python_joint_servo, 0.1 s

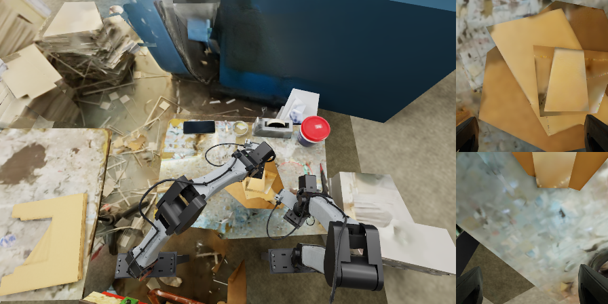R joints -7 84 25 -31 0 -57, 168 -290 112, 0 0 -100, 77 -64 0, 69. L joints -51 135 105 -45 -12 -35, 351 -106 161, 32 -7 -94, -25 -97 -1, 80. Camera 39 -18 1065, 39 -1 -92, -3 -100 0
right.servo_j([-0.119, 1.464, 0.432, -0.534, 0.002, -0.989])
right.gripper.move(0.069)
left.servo_j([-0.886, 2.348, 1.837, -0.786, -0.206, -0.609])
left.gripper.move(0.080)

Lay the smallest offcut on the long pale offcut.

finish()
